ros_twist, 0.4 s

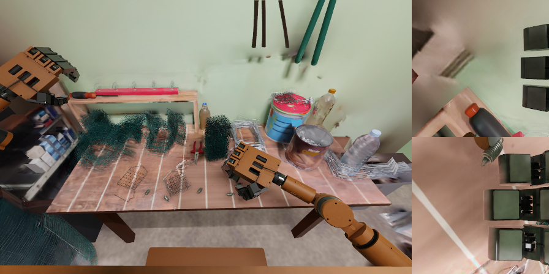R 451 -124 21, 3 -5 -100, -100 -6 -3, 13, tips -133 -60 124, -123 -84 117, -88 -100 114, -68 -126 102. L 744 620 291, 53 37 -76, 75 21 62, 69, tips -132 54 133, -162 132 128, -137 160 128, -110 183 116. Base. Head 0 43. Camera 84 2 627, 73 0 -68, 0 -100 0

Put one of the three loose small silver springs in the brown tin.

right_twist: {linear: {x: 0.001, y: 0.001, z: 0.042}, angular: {x: 0.00, y: -0.01, z: 0.00}}
right_gripper: {position: 0.011}
right_thumb: {thumb_x: 0.000, thumb_y: 0.000, thumb_z: 0.000}
right_index: {index_x: 0.000, index_y: 0.000, index_z: 0.000}
right_middle: {middle_x: 0.000, middle_y: 0.000, middle_z: 0.000}
right_ring: {ring_x: 0.000, ring_y: 0.000, ring_z: 0.000}
left_twist: {linear: {x: 0.000, y: 0.000, z: 0.000}, angular: {x: 0.00, y: 0.00, z: 0.00}}
left_gripper: {position: 0.068}
left_thumb: {thumb_x: 0.000, thumb_y: 0.000, thumb_z: 0.000}
left_index: {index_x: 0.000, index_y: 0.000, index_z: 0.000}
left_middle: {middle_x: 0.000, middle_y: 0.000, middle_z: 0.000}
left_ring: {ring_x: 0.000, ring_y: 0.000, ring_z: 0.000}
cmd_vel: {linear: {x: 0.000, y: 0.000}, angular: {z: 0.002}}
head: {pan: 0.00, tilt: 0.00}
